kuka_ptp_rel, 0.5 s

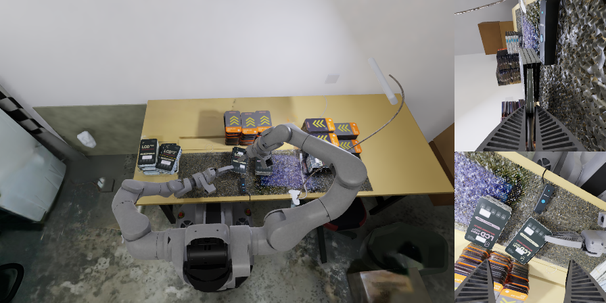R joints 51 -66 -135 -120 -44 52 34, 490 -204 259, 33 16 -93, -43 91 0, 119. L joints 22 34 124 -78 28 2 41, 525 -112 61, 43 -89 -16, 3 20 -98, 11. Camera -170 -43 1379, 53 -3 -85, -5 -100 1

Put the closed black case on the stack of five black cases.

R: GRIP(120.0)
L: PTP_REL {A1 1.57, A2 -3.38, A3 -2.54, A4 4.77, A5 -2.33, A6 -5.65, A7 4.19}
L: GRIP(0.0)
